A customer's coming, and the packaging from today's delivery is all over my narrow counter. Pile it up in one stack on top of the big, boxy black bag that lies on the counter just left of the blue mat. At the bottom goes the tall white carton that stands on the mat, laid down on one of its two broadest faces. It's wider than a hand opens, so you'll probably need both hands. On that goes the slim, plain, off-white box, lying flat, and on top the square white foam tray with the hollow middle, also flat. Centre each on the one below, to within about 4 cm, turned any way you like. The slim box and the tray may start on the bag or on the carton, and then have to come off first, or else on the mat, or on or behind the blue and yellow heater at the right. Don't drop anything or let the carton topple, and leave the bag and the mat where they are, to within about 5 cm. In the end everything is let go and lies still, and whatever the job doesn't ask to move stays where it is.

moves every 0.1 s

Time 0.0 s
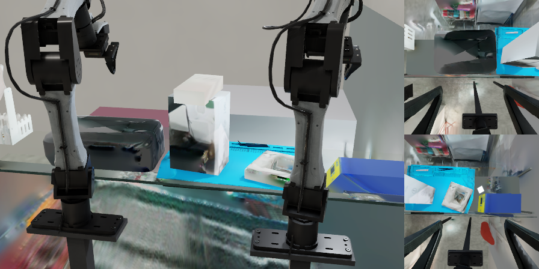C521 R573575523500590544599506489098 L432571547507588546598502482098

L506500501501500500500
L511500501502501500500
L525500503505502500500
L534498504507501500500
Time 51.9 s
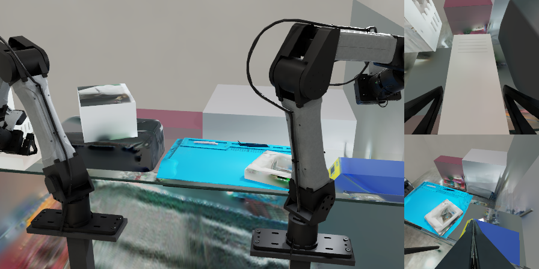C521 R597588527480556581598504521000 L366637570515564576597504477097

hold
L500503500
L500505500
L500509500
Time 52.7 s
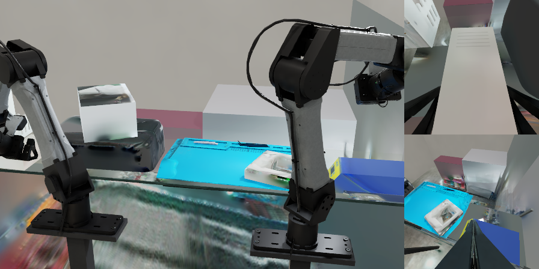C521 R597588527480556581598504521000 L365641570515564576597504477097

L500508499
L500506499
L501503499
hold
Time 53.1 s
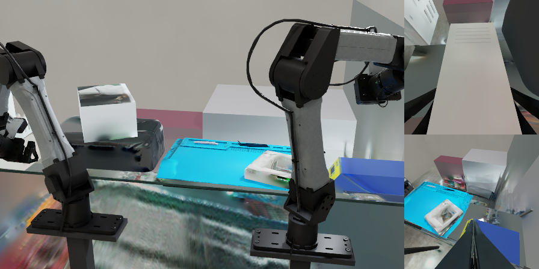C521 R597588527480556581598504521000 L365643570515564576597504477097

hold
hold
L500500500500500500467
L500500500500500500467
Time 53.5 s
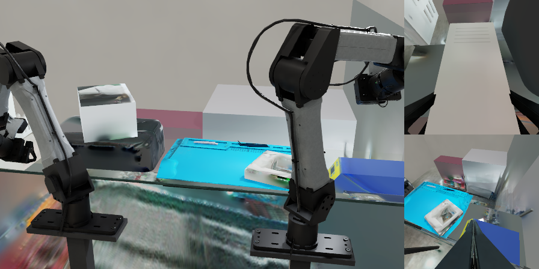C521 R597588527480556581598504521000 L366643570515564576597504477082

L499500500500500500482
L499500500500500500486
L499500500500500500486
L499500500500500500486
L499497500
L499495500
L499486501
L499478502
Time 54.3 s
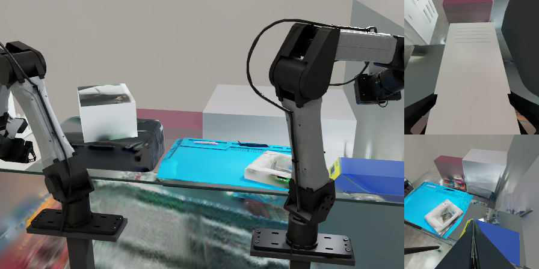C521 R597588527480556581598504521000 L366643570516564575597502477080

L498466502
L496455503502500503490
L492452505504500505490
L488450509506500508490
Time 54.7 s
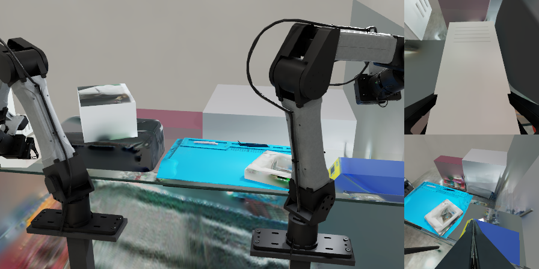C521 R597588527480556581598504521000 L369640568520567572597495477080

L486455511507500508490
L487461510507500508490
L489465509506500507490
L490467509506500507490
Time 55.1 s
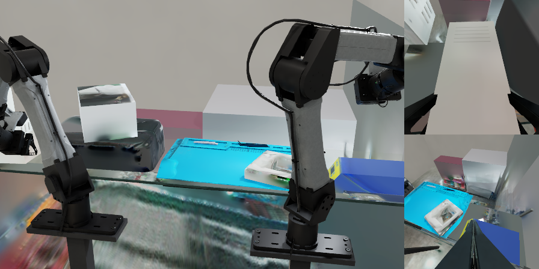C521 R597588527480556581598504521000 L368638568520567572597496477080

L490467509506500507490
L489467509506500507490
L491470508506501506490
L494480505504501504490
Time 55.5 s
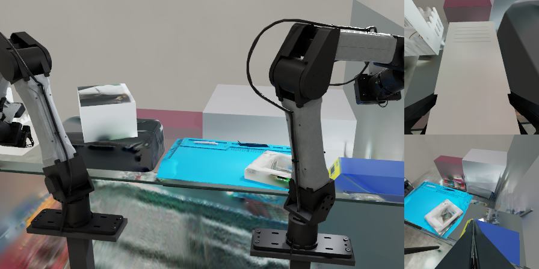C521 R597588527480556581598504521000 L365630570516564575597503477080

L499494502
L502501500
L502502500
L502502500
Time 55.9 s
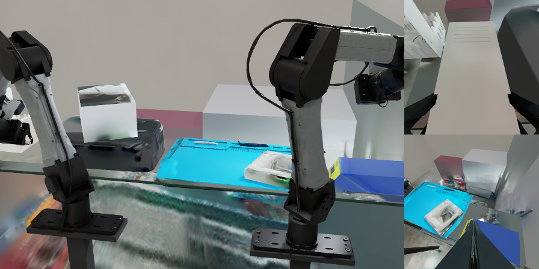C521 R597588527480556581598504521000 L365629571515564575597504477080

L502502500
L501502500
L501503500
L501503500
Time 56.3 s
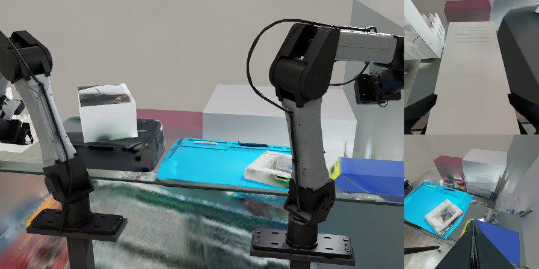C521 R597588527480556581598504521000 L365629571516563576597504477080

L501503500
L500503500
L500503499
L502498499
L503492500
L506478500500498500490
L507463501
L509444502502497502490
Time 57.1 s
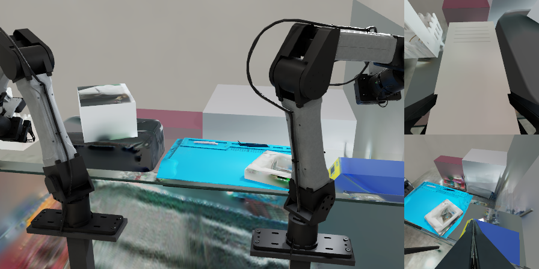C521 R597588527480556581598504521000 L368625569518564574597500476080

L510433504502496503490
L509429505502495503490
L509431504502494503490
L511435503501494502490
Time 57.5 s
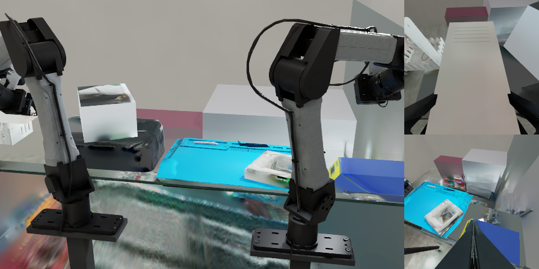C521 R597588527480556580598504521000 L373605570516563576598502478080

L512437502500494502490
L519444501500493502490
L524450501501492502490
L532465500500490501490
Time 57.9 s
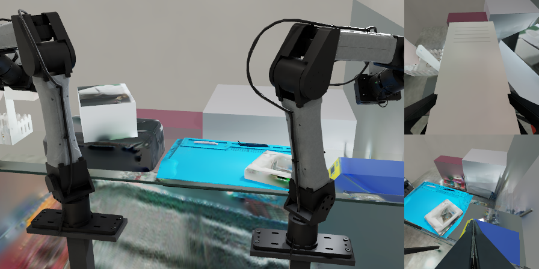C521 R597588527480556580598504521000 L381588571513563577598503480080

L536477499500489501490
L531489497498489499490
L531503494496488497490
L530510495495486497490
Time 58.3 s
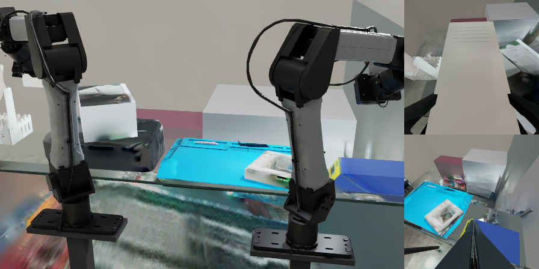C521 R597588527480556580598504521000 L394581572509561579599505484080

L530512495495487497490
L531508495497487498490
L531507495497487499490
L529508495497488499490
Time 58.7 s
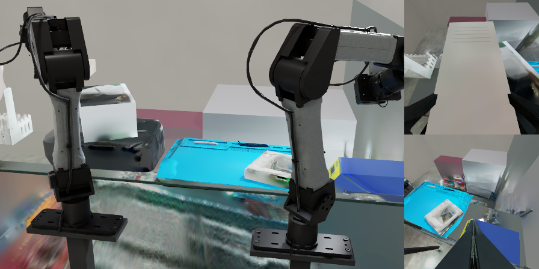C521 R597588527480556580598504521000 L408581572508562578599503488080

L528508495497489500490
L527508495497489500490
L525509496498490500490
L524510496498490501490
